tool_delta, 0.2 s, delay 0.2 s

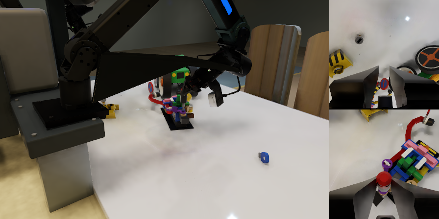R 66 242 753, -59 70 40, 56 -1 83, 20. L -306 159 1044, 34 91 26, 34 -37 87, 18. Camera 383, 0 37 93, 100 0 0

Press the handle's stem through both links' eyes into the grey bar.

R496500503500500500489 L500500500500500500499
